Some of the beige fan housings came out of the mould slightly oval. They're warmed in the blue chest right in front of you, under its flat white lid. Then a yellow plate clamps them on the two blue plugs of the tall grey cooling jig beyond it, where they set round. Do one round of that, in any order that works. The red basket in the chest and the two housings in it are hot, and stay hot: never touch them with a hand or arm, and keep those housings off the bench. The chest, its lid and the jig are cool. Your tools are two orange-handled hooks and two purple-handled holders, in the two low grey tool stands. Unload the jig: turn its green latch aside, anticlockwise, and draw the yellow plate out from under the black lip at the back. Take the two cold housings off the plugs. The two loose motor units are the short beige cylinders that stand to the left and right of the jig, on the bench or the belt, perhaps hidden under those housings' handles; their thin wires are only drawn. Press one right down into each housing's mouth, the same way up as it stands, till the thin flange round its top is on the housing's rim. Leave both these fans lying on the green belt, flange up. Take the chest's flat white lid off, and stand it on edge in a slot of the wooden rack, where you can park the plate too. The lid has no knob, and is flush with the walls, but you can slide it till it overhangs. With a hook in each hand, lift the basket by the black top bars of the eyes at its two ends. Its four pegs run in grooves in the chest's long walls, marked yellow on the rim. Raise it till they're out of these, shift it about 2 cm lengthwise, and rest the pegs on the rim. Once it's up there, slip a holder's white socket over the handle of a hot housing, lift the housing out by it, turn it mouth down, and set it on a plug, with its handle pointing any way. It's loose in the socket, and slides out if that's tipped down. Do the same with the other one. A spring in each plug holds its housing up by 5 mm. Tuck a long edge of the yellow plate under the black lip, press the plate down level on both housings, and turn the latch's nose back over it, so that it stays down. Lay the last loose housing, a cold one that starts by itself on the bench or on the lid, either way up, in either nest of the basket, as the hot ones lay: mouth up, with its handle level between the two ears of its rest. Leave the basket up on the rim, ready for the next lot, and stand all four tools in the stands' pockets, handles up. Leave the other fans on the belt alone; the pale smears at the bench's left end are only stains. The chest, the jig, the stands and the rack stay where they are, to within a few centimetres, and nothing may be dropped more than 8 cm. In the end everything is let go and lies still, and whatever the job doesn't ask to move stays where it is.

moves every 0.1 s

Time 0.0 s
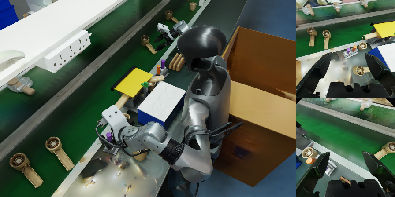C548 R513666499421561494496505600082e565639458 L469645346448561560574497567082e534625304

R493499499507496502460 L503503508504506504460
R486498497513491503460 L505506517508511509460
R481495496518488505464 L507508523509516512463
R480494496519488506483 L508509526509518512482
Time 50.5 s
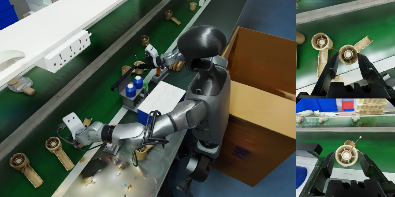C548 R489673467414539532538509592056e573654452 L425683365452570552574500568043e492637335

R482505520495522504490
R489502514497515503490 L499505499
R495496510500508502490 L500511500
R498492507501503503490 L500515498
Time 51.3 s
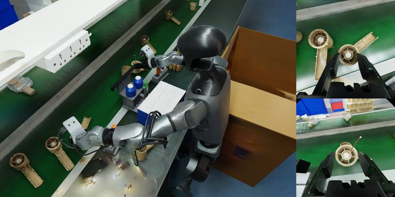C548 R486675471419540543552513585056e567657450 L424687364451569553573499568039e492639336

R498495501 L503477500500501500488
R500497501 L510471503504508502494
R500498500 L516474507508514503500
L523477513512519503500
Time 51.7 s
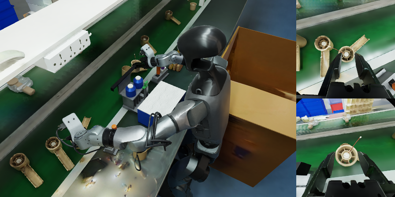C548 R485674471419539544552513584056e567657450 L427678364455565561580498560031e494635330

L525478515513520504500
L529481515512520503500
L532482516512521503500
L535484516512521503500
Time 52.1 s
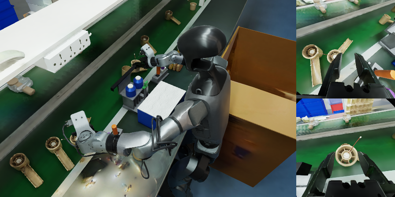C548 R485674471419538544552513584056e567657450 L438672368470555578592494539031e498634325

L537485516512521503500
L539485516511521503500
L540486515511521503500
L541488514511521502500e509502490
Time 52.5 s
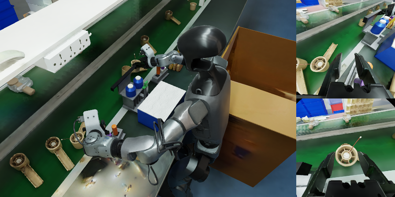C548 R485674471419539544552513584056e567657450 L452669373491544589599493514031e501633320

L541489513511520502500e509503491
L527489509508513502500
L527488509508514503500
L533491508508515502500
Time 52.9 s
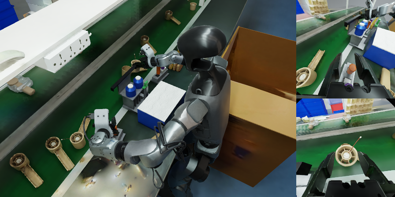C548 R485674471419539544552513584056e567657450 L464667377508536593600494494031e503634318

L528494505507512501500
L530494505507513501500
L534496505508515501500
L530498504507512501500
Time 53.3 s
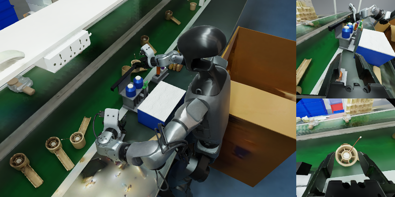C548 R485674471419539544552513584056e567657450 L476665379523528593597496477031e505634317

L531499504507512500500
L536501503508513500500
L533502502507512499500
L532504502507512499500
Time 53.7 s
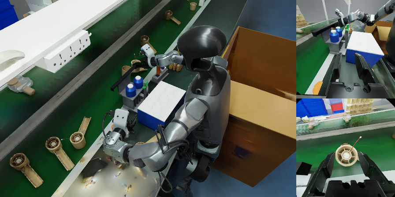C548 R485674471419539544552513584056e567657450 L487665380536519591593499463031e506635316

L529506502506511498500
L528508501506510497500
L524507500505508497500
L516505500503505498500
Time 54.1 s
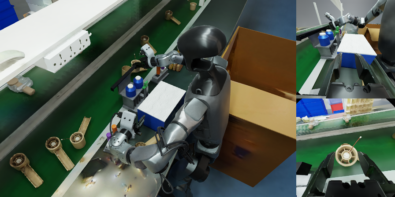C548 R485674471419539544552513584056e567657450 L495667381546512588588500453031e506638316

L513504500502504498500
L513505500502504498500
L513506499502504497500e503510499
L512505499502504498500
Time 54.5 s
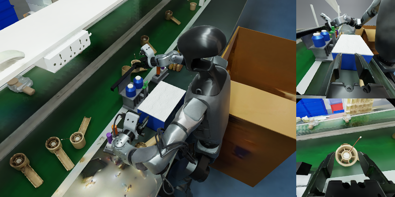C548 R485674471419539544552513584056e567657450 L499668381550508586586500450031e506640316

L509503500502503499500
L509502501502503499500
L510504500502503498500
L508503499501503498500
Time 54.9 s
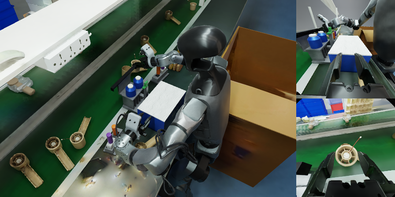C548 R485674471419539544552513584056e567657450 L502668381553505585585501447031e507642316

L505503499
L503503499
L502502499
L502502499
L502502499
L502502499
L502502499
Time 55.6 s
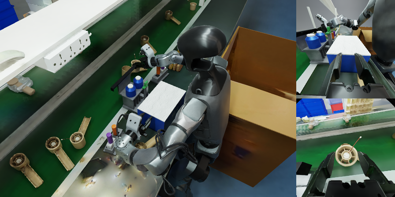C548 R485674471419539544552513584056e567657450 L502669381554505584584500446031e507642316

hold
hold
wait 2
R492500505 L504504506
R485500510 L507508511
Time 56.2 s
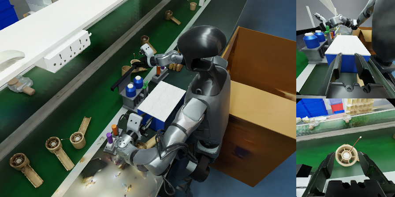C548 R484673472418538543551514585056e566657450 L504670382554505584584499446031e507643316

R480501513 L509507515
R480503515 L509504516
R480505514 L509501517
R480507514 L510501517
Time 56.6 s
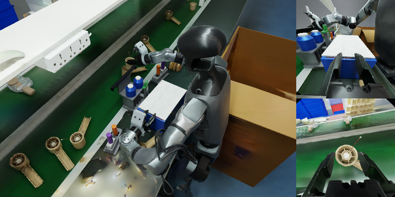C548 R476673476418539543551515584056e558655450 L507671387554504584584500446031e506645318

R483513510 L511501517
R486517508 L512502516
R491522504 L513504516
R493522501 L512505515
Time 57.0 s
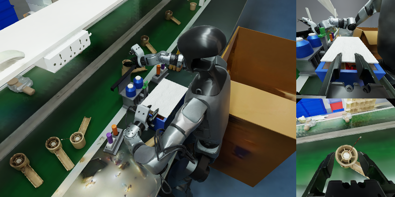C548 R472680479419540543552515584056e553655448 L510670393554503584584502446031e506647319

R494522499 L512505516
R495523498 L512505516
R496514499 L508505510
R497504499 L504505504
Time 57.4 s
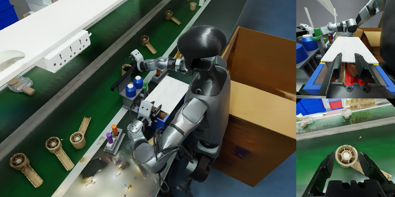C548 R471687479419539544553515584056e551657446 L513670398554503584584501446031e505648320

R498499499502499500516 L496496491
R497499497502499500516 L489487481
R497499497502499500513 L485480476
R497499497 L485474481503499499500
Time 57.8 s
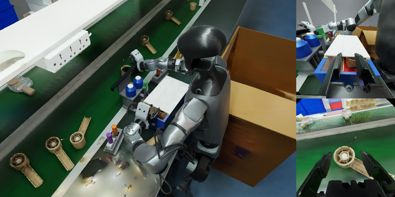C548 R471687479419539544553514584071e551657446 L510667391555508583584498445031e506642317

R499498497503499496500 L491481490503499499500e505491494
R500496496505499491500 L495489497
R501495494506499488500 L497494501
R501495494506500487500 L497495502
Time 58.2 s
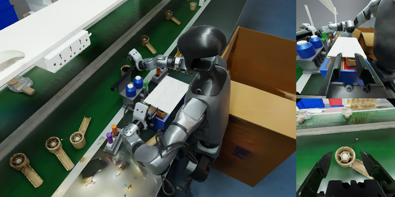C548 R471685478423544546553504585071e550655446 L509664389554506584584498446031e507640316

R502499496504500492471 L498496501
R501500498501500496471 L498496501
R501500500500500499484 L498497501
L499499500
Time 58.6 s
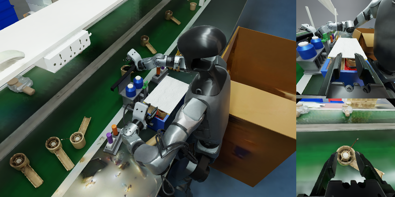C548 R471685477425546547553499585043e549654446 L508664390554505584584499446031e507640316

hold
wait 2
R499506499
R497511499
R497515499
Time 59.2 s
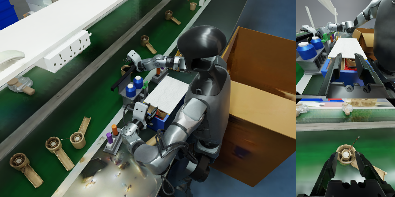C548 R471687476425547547553500585043e548655446 L508664390554505584584499446031e507640316

R497516500
R499511500
R500508500
R502493499502499498493
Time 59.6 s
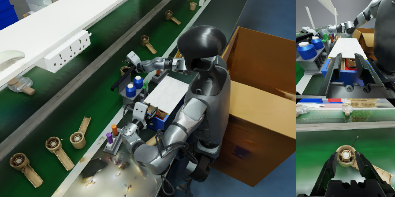C548 R470688477425545548553500585041e547655445 L508664390554505584584499446031e507640316

R502478500503499498493
R502470504509496501500
R502471509514493503500
R503473510519491504500
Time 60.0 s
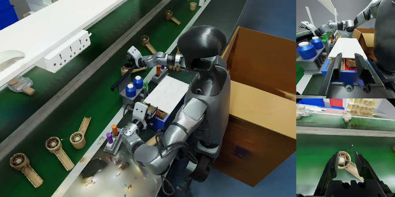C548 R471679480422539549549490586036e551653448 L508664390554505584584499446031e507640316

R505475509521491504500
R507476507521491505500
R508476505521491505500
R511476502522491504500
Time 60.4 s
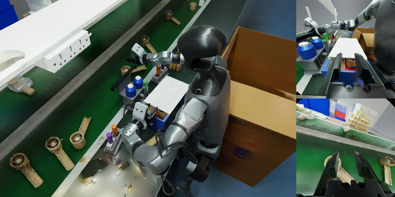C548 R474672484416523548541470586036e557652452 L508664390554505584584499446031e507640316

R512476500522491504500
R514477498522490504500
R515477496521490504500
R518478495521490503500
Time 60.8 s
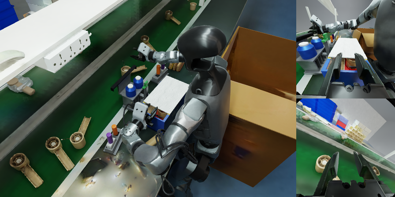C548 R480664485410508543533450580036e566650455 L508664390554505584584499446031e507640316

R519478493521491503500
R520479491521490503500
R521480489521490503500
R524482488521490502500
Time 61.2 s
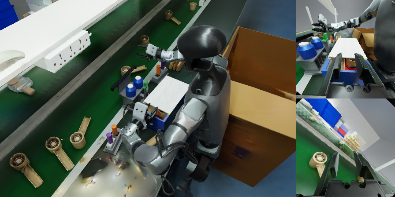C548 R487659483406499534526434570036e574647456 L508664390554505584584499446031e507640316

R525483487521490502500
R526484486521489502500
R526486485521489501500
R528491483520489501500
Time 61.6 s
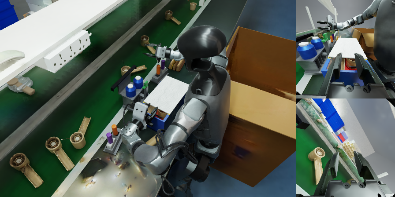C548 R497655478402492518517416552036e584640456 L508664390554505584584499446031e507640316

R529496481520489501500
R530502478519488501500
R531507477519487502500
R521505485513491502500e510499496
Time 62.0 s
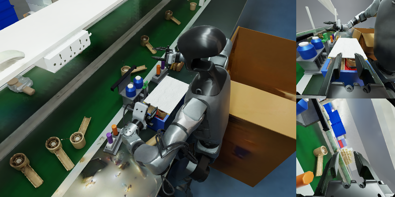C548 R507656470401489502511407535036e589635455 L508664390554505584584499446031e507640316

R521509486512491501500
R525512485513491500500
R524514486512491499500
R524515485511490498500
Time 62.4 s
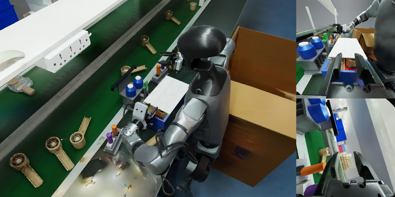C548 R515659464401488488509403523036e592634454 L508664390554505584584499446031e507640316

R527517483511489498500
R525518485510490497500
R525519484510489497500
R528520482510488497500
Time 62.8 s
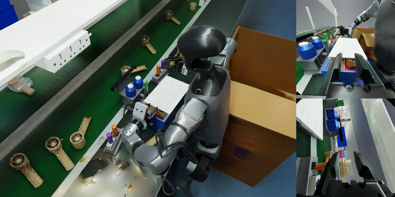C548 R522664457404491473506401512036e593634453 L508664390554505584584499446031e507640316

R526520484508489496500
R523519484507489496500
R521517486507490496500
R521517486506491496500
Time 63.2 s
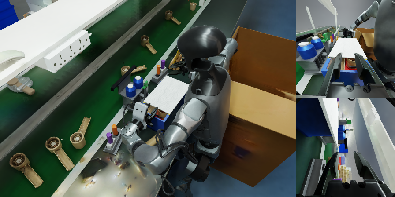C548 R529668451409496459502400504036e594634453 L508664390554505584584499446031e507640316

R518516489505493497500
R513511494503496498500
R511510495502497497500
R510509496502497497500
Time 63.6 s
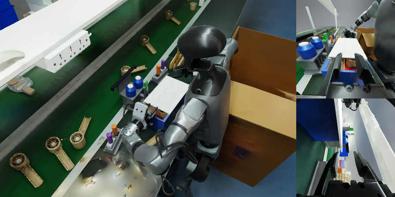C548 R532670447412498452502400501036e595634452 L508664390554505584584499446031e507640316

R511510495501497497500
R510509495501497498500
R510509496501498498500
R510509496501498498500
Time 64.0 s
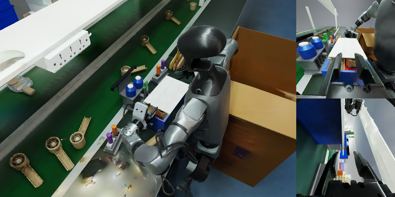C548 R534672445415498448502400500036e595635452 L508664390554505584584499446031e507640316

R509509497501498497500
R508508498501499497500
R506506501
R505505502
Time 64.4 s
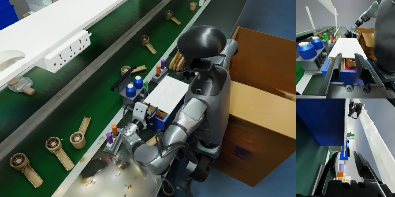C548 R535672444416499446502400499036e595635452 L508664390554505584584499446031e507640316

R505505502
R504505502500502498500
R505505502500502497500
R503504502
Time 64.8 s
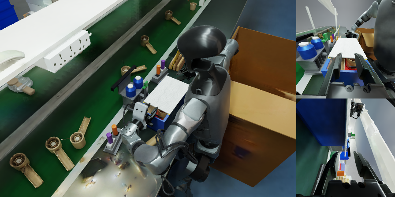C548 R536673444416500446501400499036e595635452 L508664390554505584584499446031e507640316

R502502501
hold
hold
hold
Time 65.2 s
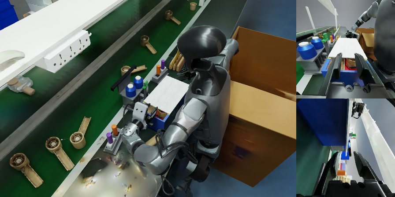C548 R536674444416502446499400498036e595635452 L508664390554505584584499446031e507640316

hold
R489499494499502501500
R479498488499503502500
R474497485499502502500
R475497486
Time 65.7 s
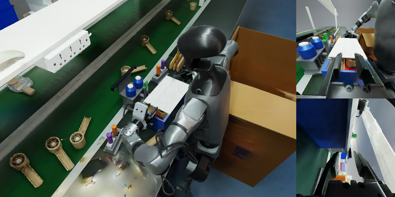C548 R530674440414501448500400498036e595636452 L508664390554505584584499446031e507640316

R484498491
R493499496
R498500499499500500464
R499499499499500501464
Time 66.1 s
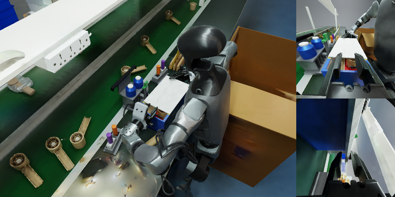C548 R527674439414501448500400498012e595637452 L508664390554505584584499446031e507640316

R499499499499501501479
hold
hold
hold
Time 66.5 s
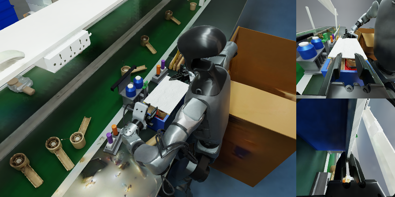C548 R527674439414500449500400499004e595637452 L508664390554505584584499446031e507640316

R503487507500497499496
R506475514500494499496
R507466525502489494496
R506464533504487491496
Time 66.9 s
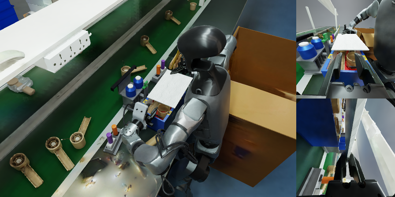C548 R528665444420505441497400496004e592629454 L508664390554505584584499446031e507640316

R509466539507491485496
R515473542509497480496
R518477542511504479496
R519479541511509481496
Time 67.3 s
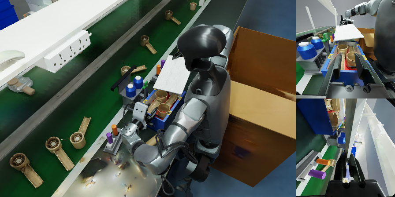C548 R532654458426527439478404483004e586621455 L508664390554505584584499446031e507640316

R523483538511514482496
R524484537511516485496
R517490525507512491496
R516494520509508491496
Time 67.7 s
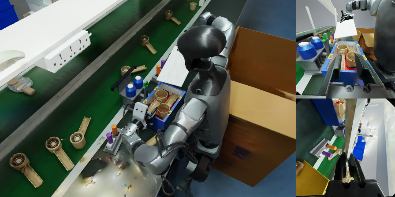C548 R539649468424545453461411478004e586614453 L508664390554505584584499446031e507640316

R519495519512506487496
R525495522516506483496
R528497523516507482496
R533497526516509483496
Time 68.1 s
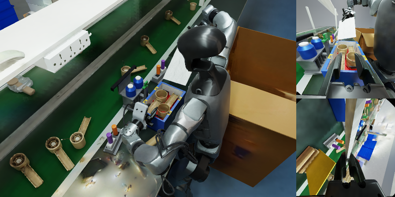C548 R546647474431565467444424467004e585608451 L508664390554505584584499446031e507640316

R536498528515511483496
R537497531514513486496
R537495533514515489496
R529495527511512492496
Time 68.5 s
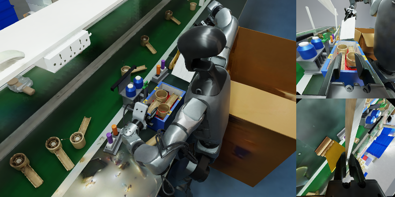C548 R557647484438577486430438466004e585605449 L508664390554505584584499446031e507640316

R529493527512512493496
R531491530513514493496
R527491527512512495496
R528490529513513494496
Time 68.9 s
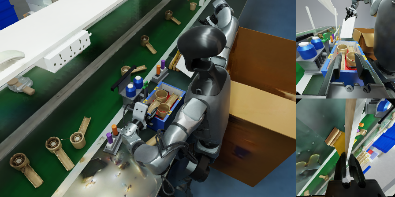C548 R565644492441581503423445468004e585605449 L508664390554505584584499446031e507640316

R531490531515514493496
R525491525512512494496
R522491525512512493496
R523492528514514491496
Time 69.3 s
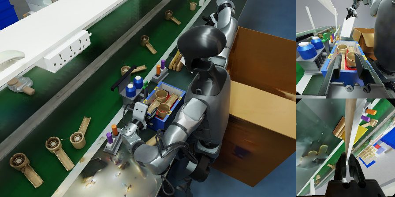C548 R573642500449583522415455472004e585607450 L508664390554505584584499446031e507640316

R521490533516518493496
R518489533516520496496
R513490532513522497496
R509489531512522497496
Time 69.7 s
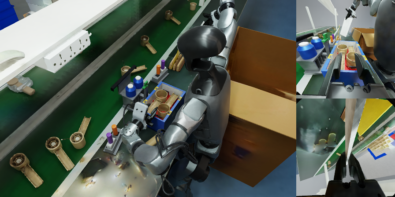C548 R578640511462581545408465486004e585608451 L508664390554505584584499446031e507640316

R501489526509523496496
R495489522506523496496
R486490513501522495497
R482491508499521494496
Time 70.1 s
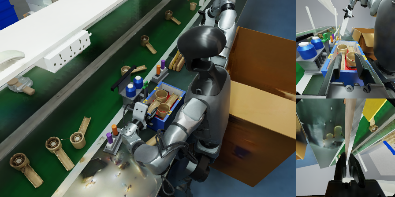C548 R576639518484581556404474510004e585609452 L508664390554505584584499446031e507640316

R478491501497519495496
R480492497496517496496
R484495495496514497496e502507503
R491496497497509499496e501506503
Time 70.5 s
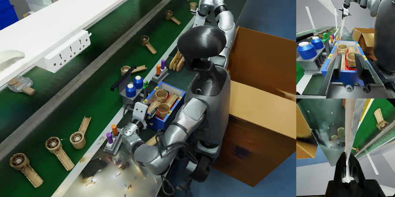C548 R571640517501585552406484529004e585611452 L508664390554505584584499446031e507640316

R491493498499507501496e502506503
R486488498501506504496e502510505
R479485499502505507496e500518509
R481485499502505506497e497519511
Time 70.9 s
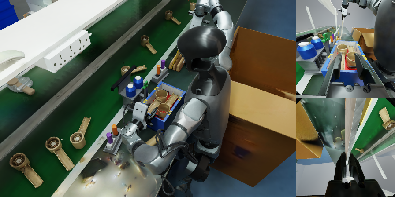C548 R570641515511587548408491538004e583612453 L508664390554505584584499446031e507640316

R483486499502506505496e496519511
R480481499503505509496e499516510
R483480501504503510496e501513508
R492481503505503510496e506508506
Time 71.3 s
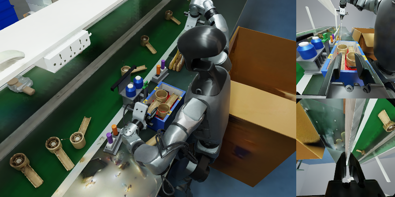C548 R565641514512588546410491542004e580615455 L508664390554505584584499446031e507640316

R500484504505503507496e510503504
R501490503503502504496e510503504
R503492501502501502496e509503504
R506494501e510503504
